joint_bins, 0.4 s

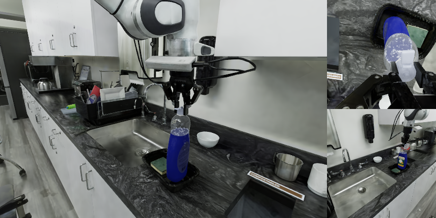R joints -19 15 6 -103 1 124 -25, 639 -146 283, 12 3 -99, -18 98 1, 30. Camera 231 -472 437, 68 68 -28, 72 -70 3

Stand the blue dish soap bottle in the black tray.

130 130 127 123 127 135 140 0
